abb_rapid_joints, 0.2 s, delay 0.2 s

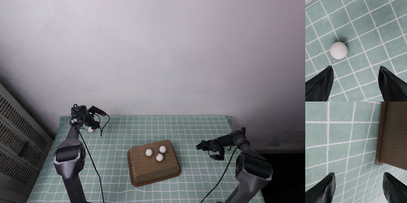R joints -23 106 -64 43 68 127, 331 -290 100, 15 62 -77, -16 79 60, 56. L joints 12 120 -102 -4 61 39, 478 386 134, 28 4 -96, -43 -89 -16, 55. Camera -79 31 950, 68 -3 -73, -2 -100 2
T_ROB_R: MoveAbsJ [-22.8,106.1,-63.5,43.1,67.9,127.1], vmax, fine, tool0;
T_ROB_R: g_MoveTo 55.6;
T_ROB_L: MoveAbsJ [12.3,119.5,-102.1,-4.1,61.2,39.5], vmax, fine, tool0;
T_ROB_L: g_MoveTo 55.4;

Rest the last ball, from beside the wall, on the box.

T_ROB_R: g_MoveTo 56.2;
T_ROB_L: MoveAbsJ [16.2,130.7,-107.8,-3.5,55.8,41.9], vmax, fine, tool0;
T_ROB_L: g_MoveTo 56.1;
